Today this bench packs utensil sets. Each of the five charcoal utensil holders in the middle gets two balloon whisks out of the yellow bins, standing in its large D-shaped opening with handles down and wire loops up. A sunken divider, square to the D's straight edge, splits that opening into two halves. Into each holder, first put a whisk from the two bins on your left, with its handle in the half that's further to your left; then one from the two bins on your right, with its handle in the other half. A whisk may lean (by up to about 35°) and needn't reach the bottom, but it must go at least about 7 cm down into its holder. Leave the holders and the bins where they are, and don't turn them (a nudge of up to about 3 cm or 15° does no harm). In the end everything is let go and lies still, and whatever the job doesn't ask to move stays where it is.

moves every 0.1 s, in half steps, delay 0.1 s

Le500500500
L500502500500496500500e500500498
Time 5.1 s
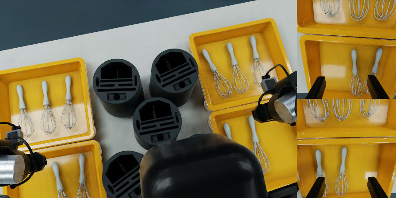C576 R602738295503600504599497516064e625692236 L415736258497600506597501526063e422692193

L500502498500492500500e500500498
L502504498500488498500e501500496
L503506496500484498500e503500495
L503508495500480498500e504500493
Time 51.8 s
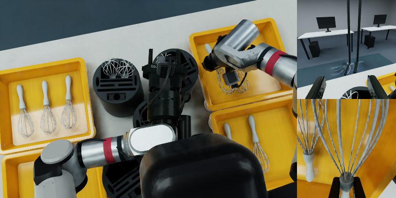C576 R569760347501599512407505462014e599663293 L518693336506507600600506493062e451691256

L488436536539524559500e442456514
L488438530541524566500e438450512
L486444526542524574500e435444507
L486452519540524580500e434438502
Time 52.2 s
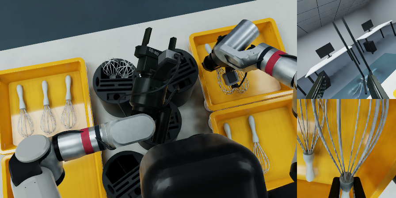C576 R569760347501599512407505462014e599663293 L516679343530484594579559485062e437679258

L479464514541522584500e433432496
L471478510541520588500e437430491
L461492508536518589500e440430485
L450502506533514587500e445430480
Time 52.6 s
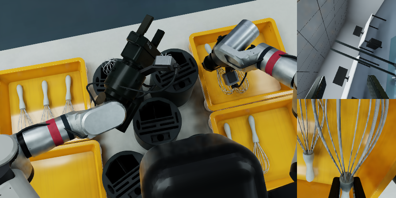C576 R569760347501599512407505462014e599663293 L512674345553485584532595497062e426667257

L438514503531512586500e450432475
L430520504526510581500e455438472
L421522506521508574500e461444469
L420522503517506567500e468450469
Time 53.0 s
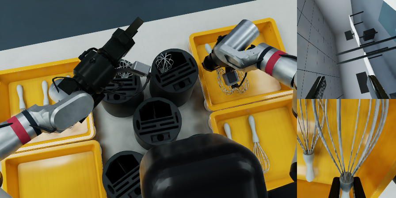C576 R569760347501599512407505462014e599663293 L497677346564507576466592520062e415653251

L420520502512504560500e474456470
L433514500509502547500e481466475
L447510501506500532500e488476481
L469506500503500517500e492488490
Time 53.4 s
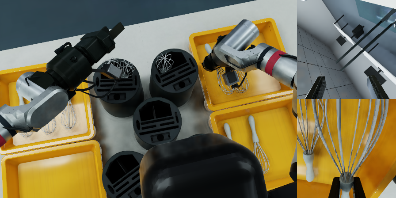C576 R569760347501599512407505462014e599663293 L483681346560524576437573526062e410645246

L488502499500502508500e497496495
hold
hold
L500506500
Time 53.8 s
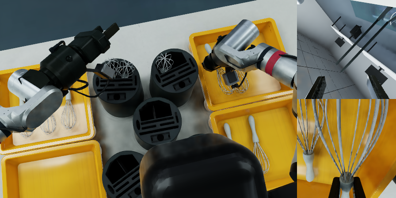C576 R569760347501599512407505462014e599663293 L481680346560526576435571527062e410645245

L500504500
L500504500
L502504498
L502506498e502494502
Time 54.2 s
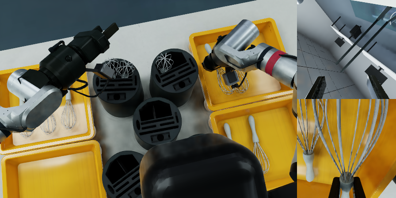C576 R569760347501599512407505462014e599663293 L481681346559526576435571527062e410645245

L502504498
hold
hold
L489514504499498504500e502498502
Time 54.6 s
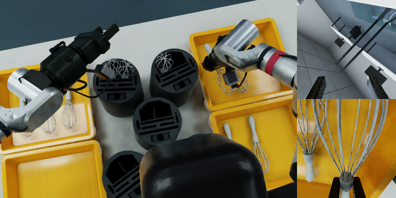C576 R569760347501599512407505462014e599663293 L481681346560526576435571527062e410644245

L452556512490492516500e502504502
L402612518479486532500e500516500
L359658511468484544500e500528498
L320690489459480551500e502534498
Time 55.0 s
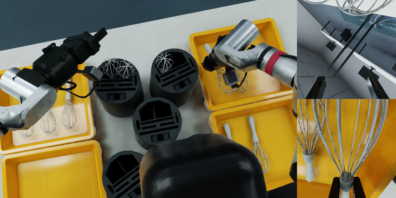C576 R569760347501599512407505462014e599663293 L462702349545548575419557513062e410646245

L293700456450478553500e502534498
L278692418444482554500e501536496
L281670386441482549500e501536494
L301638368442482543500e502534492
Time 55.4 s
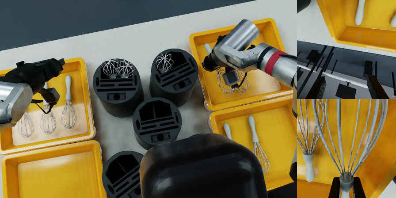C576 R569760347501599512407505462014e599663293 L417741334509585552403520484062e410653244

L336602367448486534500e502530492
L381566387460488524500e502522492
L431536428477492513500e501514494
L478516471491498504500e500506498
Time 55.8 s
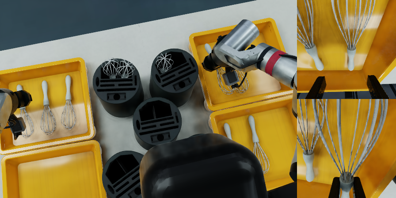C576 R569760347501599512407505462014e599663293 L391755313489596527403496474062e410658243

L500508492
L505504497
L504504499
hold
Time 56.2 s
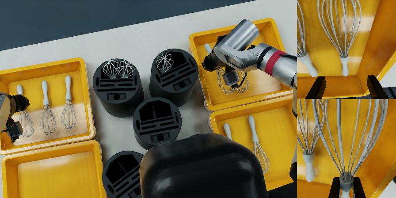C576 R569760347501599512407505462014e599663293 L389756311488596525404495474062e410658243

hold
hold
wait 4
R498490500499508504490e506496499
R490462498493528515490e521482498
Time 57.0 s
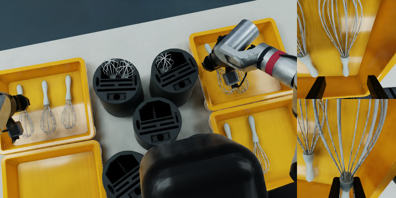C576 R569759347500599512407505464014e600661293 L390756311488596525404495474062e410658243

R478418497487550532490e540466494
R467374501483562541490e555452489
R463338500478566548490e563442483
R460314494477562550490e565436475
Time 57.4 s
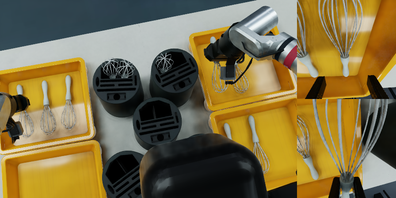C576 R564739346480598503402479502014e608655291 L390756311488596524404495474062e410658243

R466302487478552546490e562436470
R472316478479538541490e551444470
R483350476483526531490e538456473
R490408481490514516490e522472482
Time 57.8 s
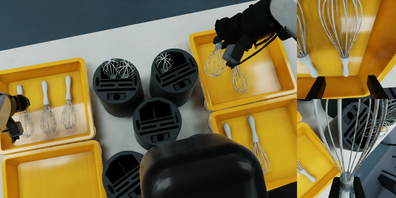C576 R557698341448586500423453543014e619643286 L390756311488596524404495474062e410658243

R495464493497504505490e508490493
R496492497
R498498502
hold
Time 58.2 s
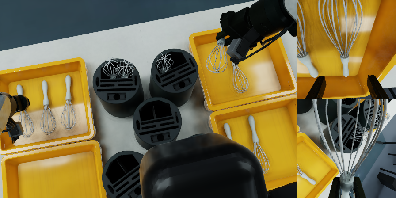C576 R556693340446584499424453545014e621642284 L390756311488596524404495474062e410658243

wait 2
R486500499494504507490e498510502
R451506490477516524490e490534508
R416514480454530541490e479566512
R398514479435540556490e472594508
R405508486419546565490e468612497
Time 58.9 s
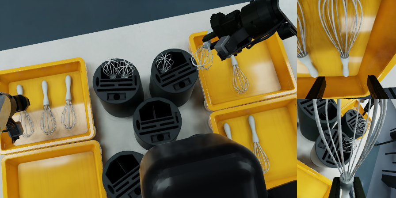C576 R543694337428569490444452568014e618650285 L390756311488596524404495474062e410658243

R429506497410550567490e469616483
R461506510413546561490e474608470
R488508516430538549490e480586467
R501506515457524532490e489552475
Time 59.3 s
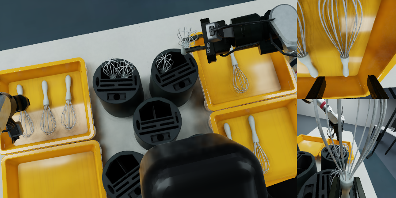C576 R530695338402518493492496600014e612672282 L390756311488596524404495474062e410658243

R505504507483510513490e496520489
hold
hold
hold
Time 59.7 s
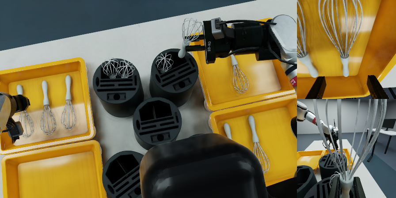C576 R531696339401512496496503600014e611677280 L390756311488596524404495474062e410658243

hold
R496510501 L500508500500500500478
R491520502 L500516500500500500478
R492526500 L502522500500500500488
R494528499 L502522500
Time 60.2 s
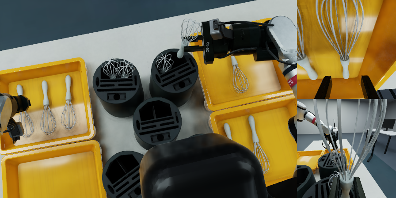C576 R530698339401512497497503600014e610678280 L390759311488596524404495474042e411660244

R496530499 L500520500
R498530498 L498520502
R498528498 L499520504
R498528498 L502520502
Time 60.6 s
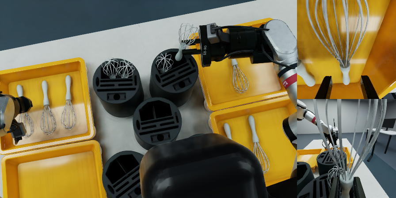C576 R530704339401512497497503600014e606680281 L390764311488596524404495474042e414664245

R496528499 L500520502
R496530499 L497520504
R496528497 L499520504500498500495
R498528498 L500522502500498500495
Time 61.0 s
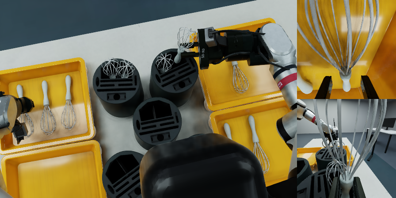C576 R529709339401512497497503600014e604681281 L389767311488596524404495474041e416668247

R498522498500500500514 L500518502500500500486
R498516498500500500506 L500512502500500498489
R498512498e496492507 L500508502500500498488
R498510500e498490510 L500506500498498500493
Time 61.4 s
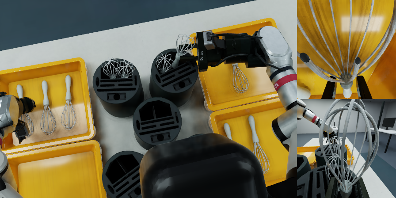C576 R528713339401511496497503600021e602682281 L389771312489596525404495474024e420672248

R502506500498500498540 L500504500498498500476
R502504500498500498540 L500500500500500500479
R502502500500500498529 L502498502502500500486
R500502500500498500510 L502498502502500500486
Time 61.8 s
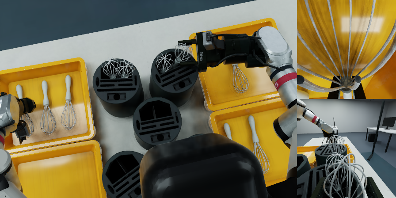C576 R529713339401512497497503600061e602681282 L390771312489596524404495473015e421673249

L496498499500500500486
L496498499
hold
hold
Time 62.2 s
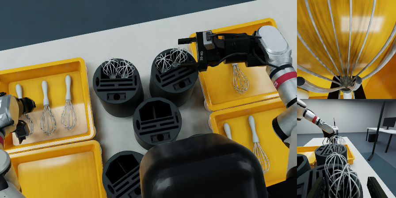C576 R529713339401511496496503600063e601681283 L389771312488596525404495473015e420672249

R502490498 L500488500
R506478499 L500476500
R510472500 L496468501
R510472502 L497466504
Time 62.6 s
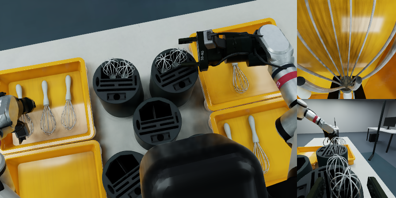C576 R530710339401512495496503600063e604680282 L390768312489596524404496473015e417669247

R510472502 L498466502
R510470502 L498466502
R510470502 L498468502
R510470502 L497468504
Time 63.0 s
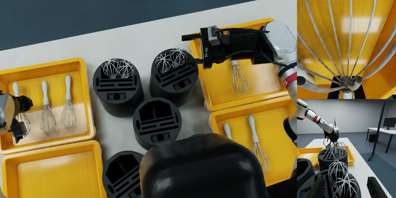C576 R531705339401512495496503600063e607678281 L390763312489596524404496473015e414664246

R506482501 L497478504
R504494501 L498490502
hold
L496496501
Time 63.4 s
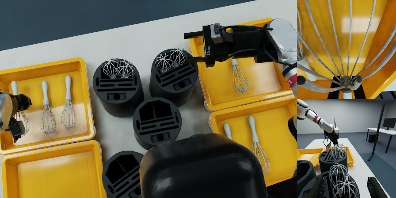C576 R532702339401512495496503600063e609677281 L390760312489596524404496473015e413662245

L496498501
L498498502
hold
hold
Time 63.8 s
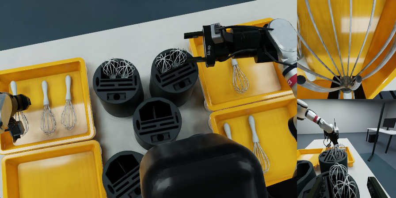C576 R532702339401512496496503600063e610675282 L389760312489596524404495473015e413662245

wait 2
R504498491522486482500e510472510
R531498480569456443500e528412531
R579494486597436416500e540366535
R592490501576450432500e535384518
R550496504531480470500e516448503
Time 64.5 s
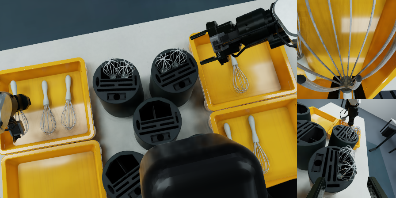C576 R543702336418555484460465585063e614660286 L389759312489596524404495473015e413662245

R511504498506494493500
R500504498
hold
hold
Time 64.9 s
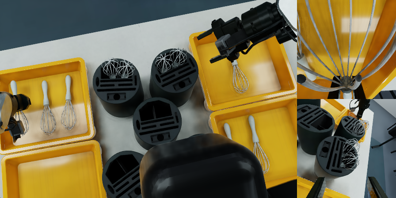C576 R546701337424563484452462579063e616655286 L389759312489596524404495473015e413662245

R500504498
R500504498
hold
R504516503503500495500e498500502
R515554507512494484500e493504505
R530598512522484472500e484508509
R549632519533474460500e477512512
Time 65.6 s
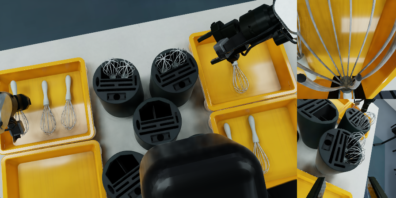C576 R549709338430570486445461574063e615655287 L389759312489596524404495473015e413662245

R571648521539464449500e473514513
R591646523541452443500e470514514
R604630528541442441500e468512514
R609606535537436440500e471510512
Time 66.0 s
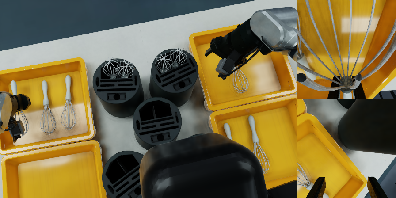C576 R568743343471596496410474534063e609658290 L389759312489596524404495473015e413662245

R602580538532434443500e471510512
R586552537524440452500e476506509
R567530531516452463500e482504506
R540514523511472478500e489502504
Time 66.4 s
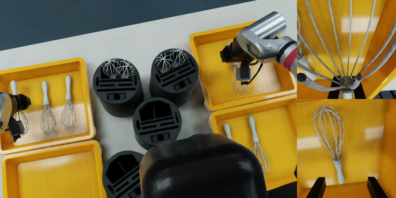C576 R587756351505599510401507488063e604660292 L389759312489596524404495473015e413662245

R514504509504490493500e496500501
hold
hold
hold
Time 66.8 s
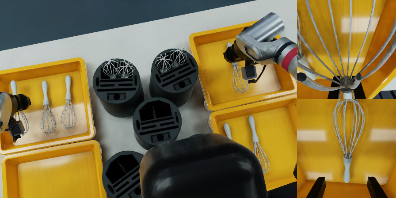C576 R589756352508599512402510484063e603660292 L389759312489596524404495473015e412661245

hold
L509494496499496496490e496494497
L534478485494486482490e488480491
L566456469489474465490e479460483
L597430457484466452490e473446474
L621406440475466444490e471438465
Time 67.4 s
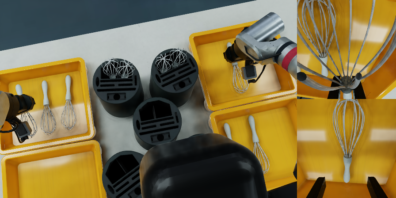C576 R589756352508599512402510484063e603660292 L400753307504598517409511459015e409656242

L635386430470470440490e473436462
L633374422467476444490e478438459
L617376422468484450490e482446459
L588398433473492462490e489460467
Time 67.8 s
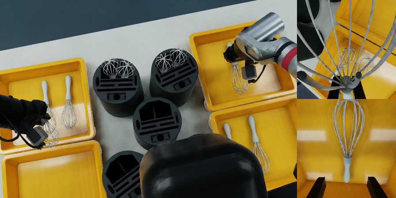C576 R589756352508599512402510484063e603660292 L428729291544590499431533436015e404643234

L552436458484496478490e494476478
L517474485495498493490e498490491
L502494498
hold
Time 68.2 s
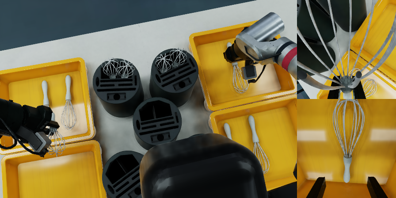C576 R589756352508599512402510484063e603660292 L438718283556583491437535431015e403638230

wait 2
L525492489493500492490e500500502
L588468453475498474490e500502502
L650434409452500457490e500502500
L672402373435504450490e500502500
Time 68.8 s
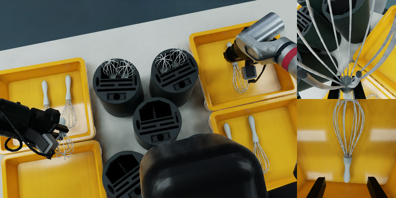C576 R589756352508599512402510484063e603660292 L451713276566573482443533425015e403638230

L654384361428510452490e500500500
L614388375434514464490e500500500
L564422419459512479490e500500500
L523468466486506491490e500500500
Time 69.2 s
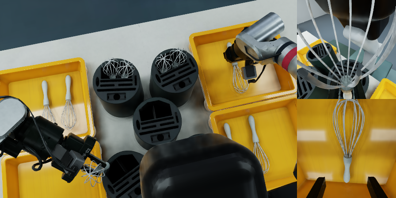C576 R589756352508599512402510484063e603660292 L480689249581532450445510417015e403638230

L503494495
hold
hold
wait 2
R500506500500500500478 L500512500
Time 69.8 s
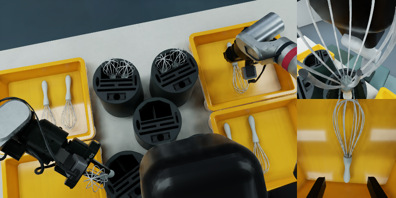C576 R589756352508599512402510484063e603660292 L480688249581530449445510417015e403639230

R500512500500500500478 L500522502
R500514500500500500488 L502528500
R500516498 L504530501
R500516498 L504530501
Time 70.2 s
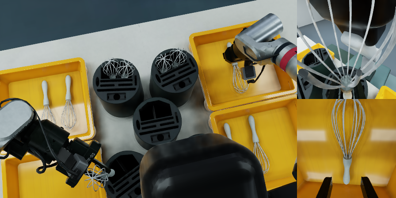C576 R589758352508599512402510484042e602662292 L480693249581530449444510418015e403641232

R502516498 L504528501
R502514500 L502528500
R502514500 L502530500
R500514500 L504530501
